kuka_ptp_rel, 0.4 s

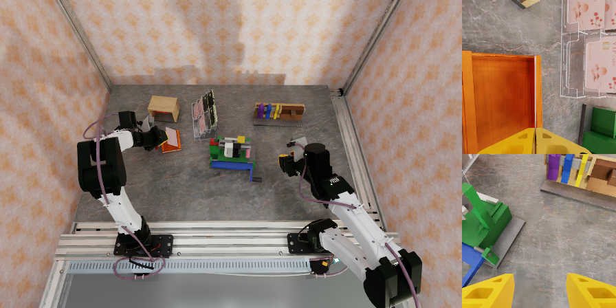R joints 18 47 32 -20 -2 0, 272 -207 172, 76 29 -58, 34 -94 -1, 38. L joints 14 107 60 -13 41 -20, 420 267 62, 48 -58 -66, 11 -71 70, 0. Camera -164 10 953, 49 -1 -87, -1 -100 1

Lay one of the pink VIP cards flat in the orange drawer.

R: GRIP(37.3)
L: PTP_REL {A1 -0.14, A2 0.07, A3 -0.35, A4 0.68, A5 -0.12, A6 -0.16}
L: GRIP(0.0)
